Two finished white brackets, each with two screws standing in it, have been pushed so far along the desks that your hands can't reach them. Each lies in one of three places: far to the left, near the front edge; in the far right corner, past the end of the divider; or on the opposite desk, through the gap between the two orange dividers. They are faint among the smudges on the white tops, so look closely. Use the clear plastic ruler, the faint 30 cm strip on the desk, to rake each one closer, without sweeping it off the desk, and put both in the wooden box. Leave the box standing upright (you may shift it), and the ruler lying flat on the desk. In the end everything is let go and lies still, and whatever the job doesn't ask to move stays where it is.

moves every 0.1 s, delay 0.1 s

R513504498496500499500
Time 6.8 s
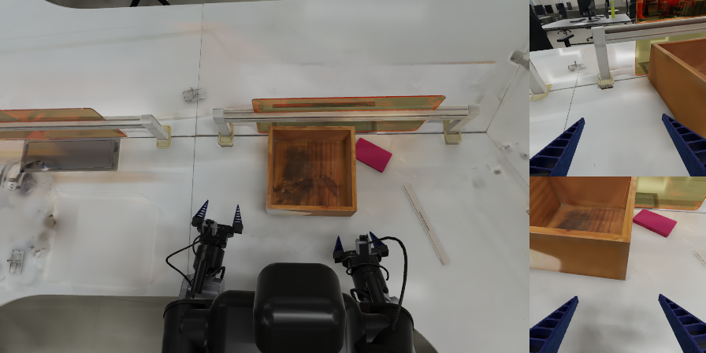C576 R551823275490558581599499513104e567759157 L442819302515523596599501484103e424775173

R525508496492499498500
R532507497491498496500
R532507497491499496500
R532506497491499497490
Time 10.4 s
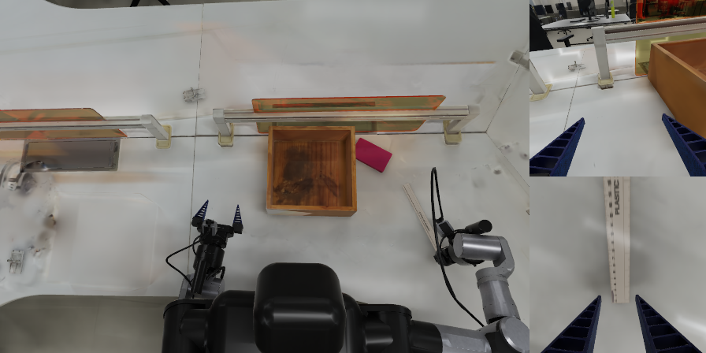C576 R631846257501600500593499537045e615741206 L442819302515523596599501484103e424775173

hold
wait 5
R500502501
R500504502
R500505504
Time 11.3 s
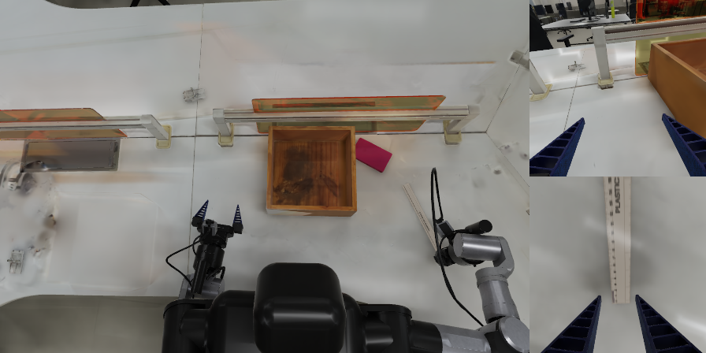C576 R631847257500600500593500537045e615742206 L442819302515523596599501484103e424775173

R500504504
R500504504
R500504503500499500500
R500505503
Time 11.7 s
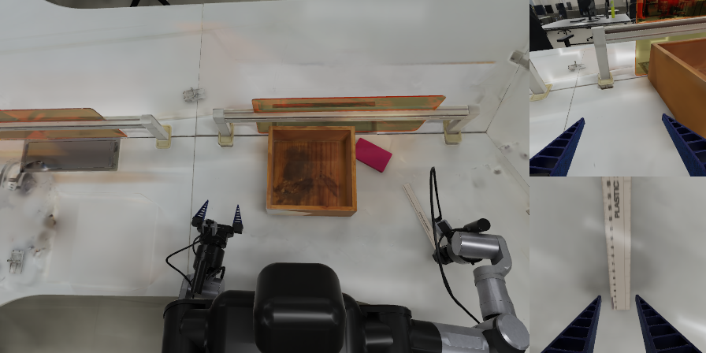C576 R630849258500600500593500537045e614744208 L442819302515523596599501484103e424775173

R500505504
R500504504
R501503503
R501503501
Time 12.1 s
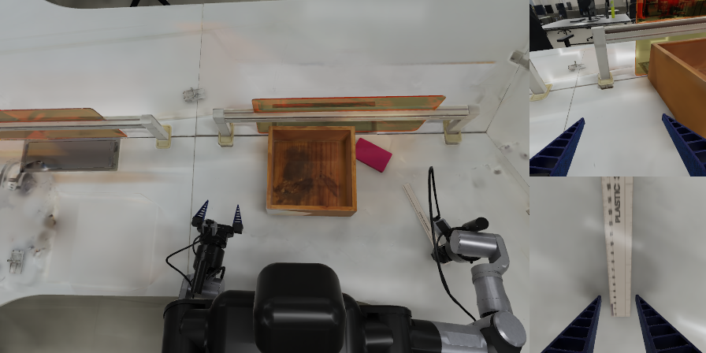C576 R630851259500600500593500537045e613745209 L442819302515523596599501484103e424775173

R501503501
R501503501
R501502502
R500500500
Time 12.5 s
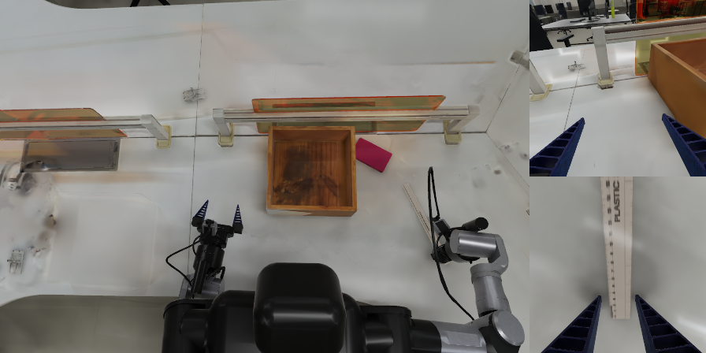C576 R631851259500600500593500537044e613746209 L442819302515523596599501484103e424775173

hold
hold
hold
R500500500500500500460
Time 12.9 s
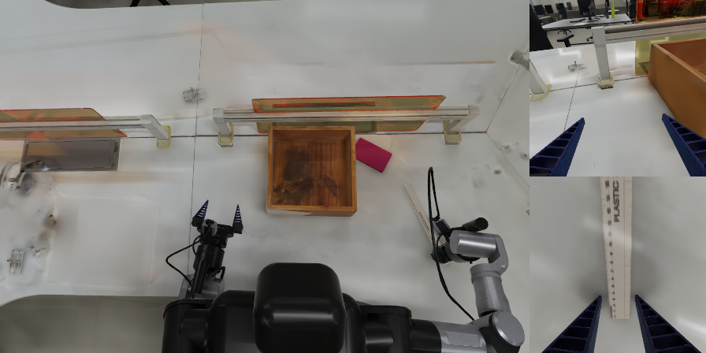C576 R630851259500600500593500537044e613746209 L442819302515523596599501484103e424775173

R500500500500500500460
R500500500500500500469
R500500501500500500473
R500500501500500500473
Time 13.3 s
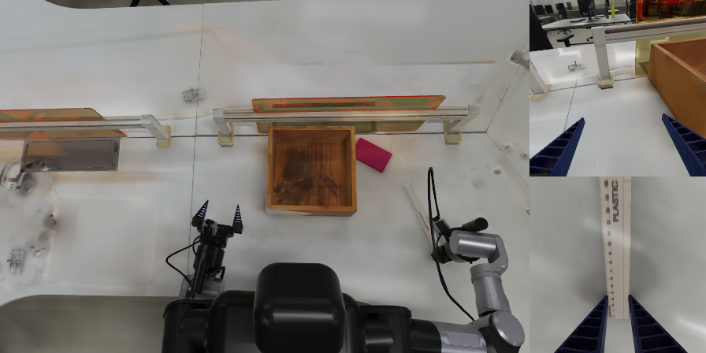C576 R630851259500600500593500538027e613746207 L442819302515523596599501484103e422774173

R500500500500500500473
R490498502506504502490 L507493495501507504500
R480496504512508505490 L514485490503515507500
R475496504515509506490 L517481487504518508493
R476498504515509505490 L517482486503518508493
